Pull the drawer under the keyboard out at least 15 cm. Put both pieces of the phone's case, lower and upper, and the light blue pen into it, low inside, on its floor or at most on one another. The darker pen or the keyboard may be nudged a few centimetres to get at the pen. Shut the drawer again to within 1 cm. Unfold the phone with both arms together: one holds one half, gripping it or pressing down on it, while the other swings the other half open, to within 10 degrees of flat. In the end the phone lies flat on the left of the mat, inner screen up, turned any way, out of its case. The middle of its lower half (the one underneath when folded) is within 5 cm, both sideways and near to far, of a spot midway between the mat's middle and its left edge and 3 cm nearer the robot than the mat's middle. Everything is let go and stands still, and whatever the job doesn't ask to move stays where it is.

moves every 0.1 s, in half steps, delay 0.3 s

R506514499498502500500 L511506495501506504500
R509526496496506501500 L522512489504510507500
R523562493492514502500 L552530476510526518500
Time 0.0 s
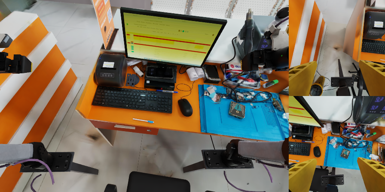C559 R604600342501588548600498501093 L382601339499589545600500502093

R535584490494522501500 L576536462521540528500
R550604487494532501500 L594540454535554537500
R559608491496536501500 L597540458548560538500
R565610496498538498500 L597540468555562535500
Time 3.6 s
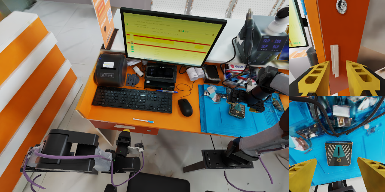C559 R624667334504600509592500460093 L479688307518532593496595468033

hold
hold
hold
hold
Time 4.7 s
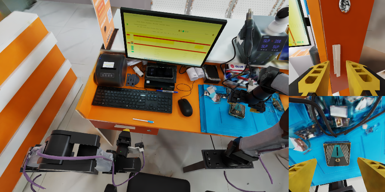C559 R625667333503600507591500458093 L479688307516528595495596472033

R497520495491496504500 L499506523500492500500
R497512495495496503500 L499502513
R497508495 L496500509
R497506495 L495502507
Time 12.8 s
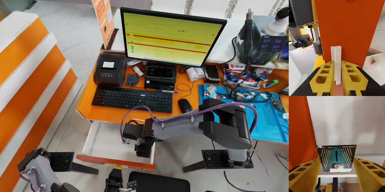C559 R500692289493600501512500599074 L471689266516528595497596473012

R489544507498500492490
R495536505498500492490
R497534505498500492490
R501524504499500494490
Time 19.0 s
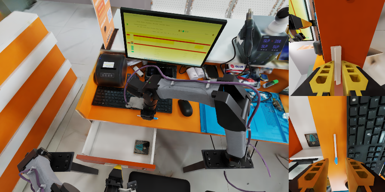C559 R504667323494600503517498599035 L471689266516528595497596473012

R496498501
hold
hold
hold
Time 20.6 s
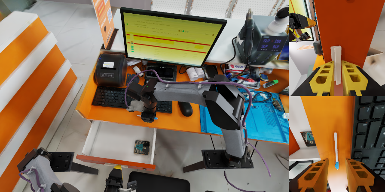C559 R505675323499600500516500599035 L471689266516528595497596473012

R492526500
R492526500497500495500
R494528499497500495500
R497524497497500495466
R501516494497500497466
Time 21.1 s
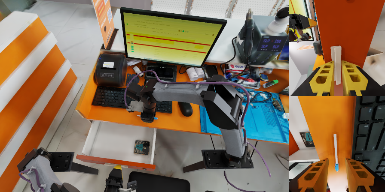C559 R504675323499600500516500599035 L471689266516528595497596473012

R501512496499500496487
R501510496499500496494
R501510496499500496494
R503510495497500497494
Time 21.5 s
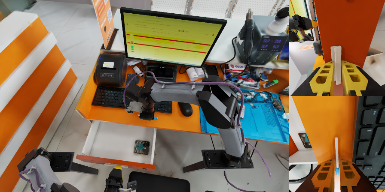C559 R504677323500600500516500599007 L471689266516528595497596473012

R505496495500500500494
R505482495501500504494
R505452497506502509494
R505422497510502516494
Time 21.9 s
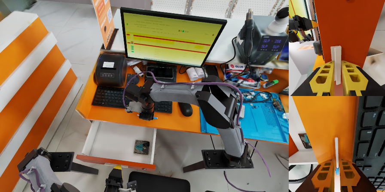C559 R503677323500600500516500599007 L471689266516528595497596473012

R483398477512504524494
R455376465515506531494
R414392437514502534494
R391422418509498529494
R375444409504498528494
R373462410501500524494
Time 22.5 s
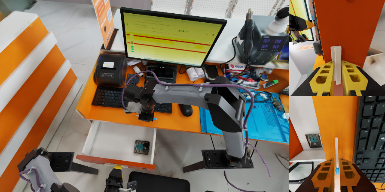C559 R499669316493600503515498599007 L471689266516528595497596473012

R392506422497506515494
R407536433495508507494
R440568462495510497494
R462586486496510491494
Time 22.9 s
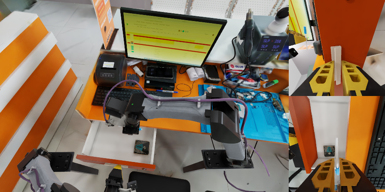C559 R479665299483598504508497600007 L471689266516528595497596473012

R482592504495510489494
R488590509497508488494
R488582511498506490494
R482576512499506494494
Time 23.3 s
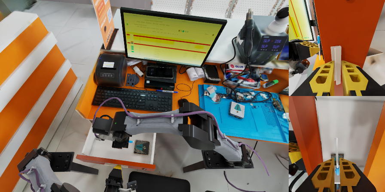C559 R473683292492600501509499600007 L471689266516528595497596473012

R485560514499506496494
R485548514500506500494
R485528514500504502494
R483516514501504504494
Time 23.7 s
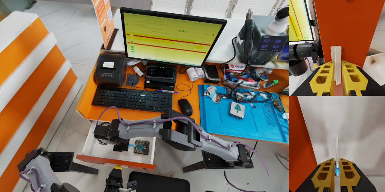C559 R473701292501600500510500600007 L471689266516528595497596473012

R481506515501504504494
R487510513
R494508512
R498508511
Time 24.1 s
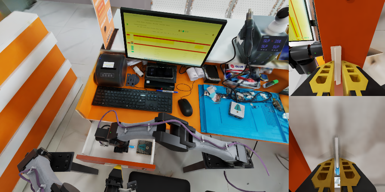C559 R472707292502600500510500599007 L471689266516528595497596473012

R499508513
R501508512
R501508512
R500508510
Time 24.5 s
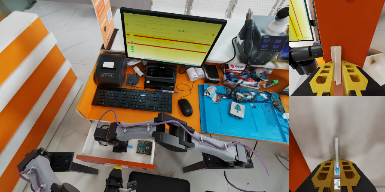C559 R471707292502600500510500599007 L471689266516528595497596473012

R502508508
R502508508
R504508507
R504506507
R504506507
R504506507
R504506507
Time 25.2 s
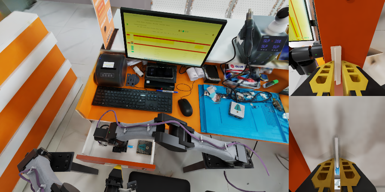C559 R471707292502600500511500599007 L471689266516528595497596473012

R504506507
R504506507
R504506507
R503506505500502500522
R503506505500502500522
R503504505500502498516
R506504499
R506504499
R506504499
R506488499500498500500
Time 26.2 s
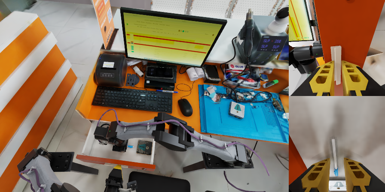C559 R471708293501600499512501599028 L471689266516528595497596473012

R504472499
R506432499501498506500
R505392497503498512500
R502340500505498521500
R484288502505498532500
R467248507508496545500
R469234509509496551500
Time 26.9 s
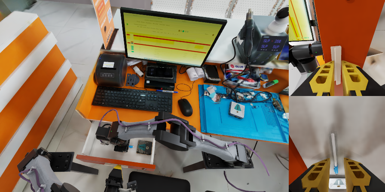C559 R476706292504600499513501599028 L471689266516528595497596473012

R528276516510488535540
R579326525509480521540
R625384535509474504540
R643416544508470498527
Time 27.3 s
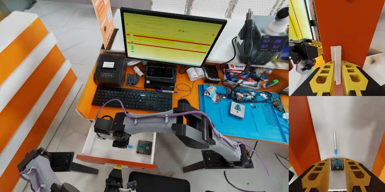C559 R473676294486599502513500599048 L471689266516528595497596473012

R645428543508468500516
R643428542509466502500
R636428541510468508500
R630430542512470510500
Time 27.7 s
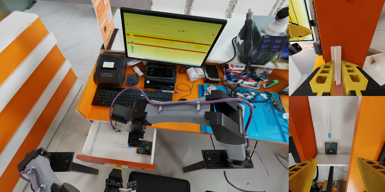C559 R498670301494600502506499600093 L471689266516528595497596473012

R633436544513474511500
R635442543515476513500
R637446545518482514500
R639450545520488514500
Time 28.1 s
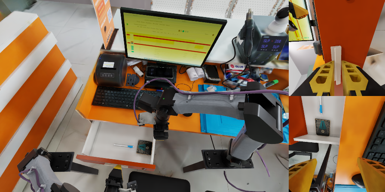C559 R520667308497600501499499600093 L471689266516528595497596473012

R637452543523494513500
R637456543525498513500
R638460541528502508500
R640462540530506506500
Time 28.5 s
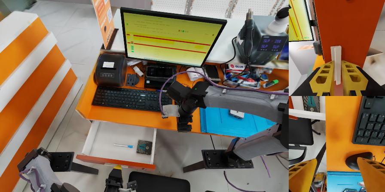C559 R548664317495600505503495600093 L471689266516528595497596473012

R642466538529510500500
R643468535528514496500
R643468533524514490500
R644470529520514487500
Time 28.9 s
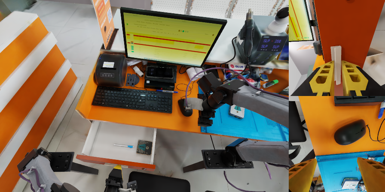C559 R574662324495599514519487597093 L471689266516528595497596473012

R645468525515510484500
R645468525511508483500
R638470530507502484500
R631468536507498484500
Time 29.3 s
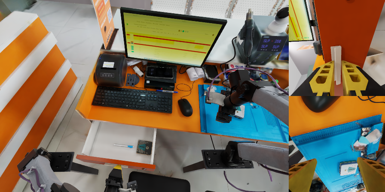C559 R599662328502598518538483591093 L471689266516528595497596473012

R595492532502490489500
R563512525497486495500
R529516518496484499500
R514506515500486498500
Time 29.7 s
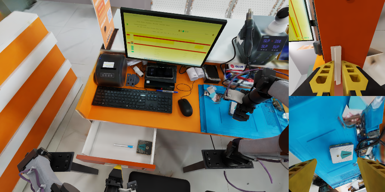C559 R619663330506599513546486588093 L471689266516528595497596473012

R508482519507488494500
R507468521511490493500
R506464519513492493500
R506464517511492493500
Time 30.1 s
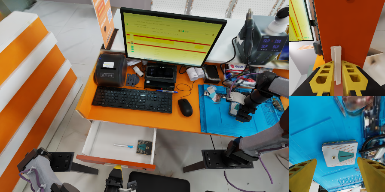C559 R624672330503600505544494590093 L471689266516528595497596473012

R504466516511492493500
R504466516511492493500
R503468514509494494500
R500472510509494496500
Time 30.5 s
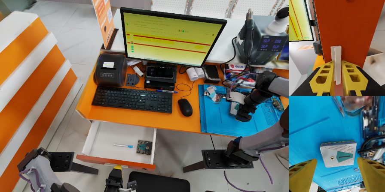C559 R624671331504600506543493590093 L471689266516528595497596473012

R499478504505496497500
R495490497
R495500495
R496502493
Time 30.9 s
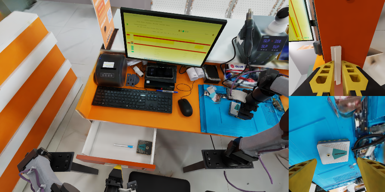C559 R626667333506599511541487590093 L471689266516528595497596473012

R496502493
R497502495
R497502497
hold
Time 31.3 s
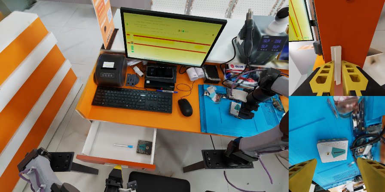C559 R626667333506599511540487591093 L471689266516528595497596473012

hold
hold
R494512499495500503500
R485524499491500506500
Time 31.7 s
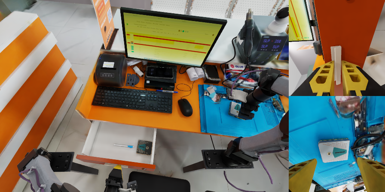C559 R625667332506599510540488591093 L471689266516528595497596473012

R485538499485500507500
R487550499482500510500
R493550497482502510500
R496542499483502508500
R498528500491502504500
R498518500495502503500
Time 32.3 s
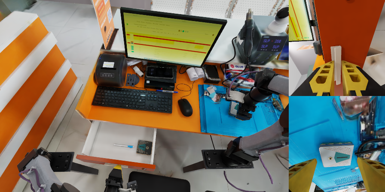C559 R624672332502600503539497592093 L471689266516528595497596473012

R496512499
R496512499
R496512499
R496512499
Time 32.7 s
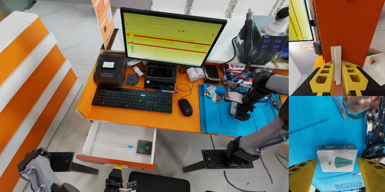C559 R624674332501600500539500592093 L471689266516528595497596473012

R496512499
R498508500
R498504502
hold
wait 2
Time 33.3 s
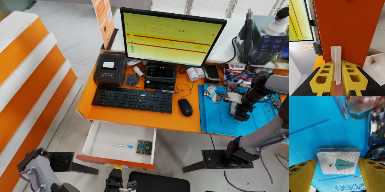C559 R623676332500600498540502592093 L471689266516528595497596473012

hold
R500500502500500500472
R500500502500500500472
R500500502500500500485
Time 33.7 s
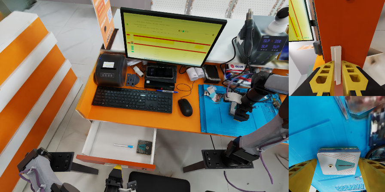C559 R623676332500600498540502592093 L471689266516528595497596473012

R500500500500500500487
R500500500500500500487
R500500500500500500487
R500492502504500499490
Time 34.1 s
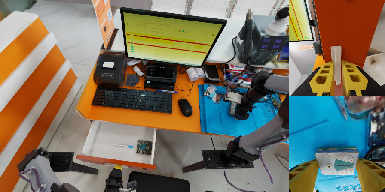C559 R623676332500600498540502592078 L471689266516528595497596473012

R500482502507500496490
R500466502513500493490
R500452502520500489490
R502422502537502483490 L498502502501502504529
R502402500551502480490 L498502502501502504529
R487398505565498479490 L497500488500506502522
R474404514576494481490 L499492478499508496500
R434424527583476487490 L499478467490506490540
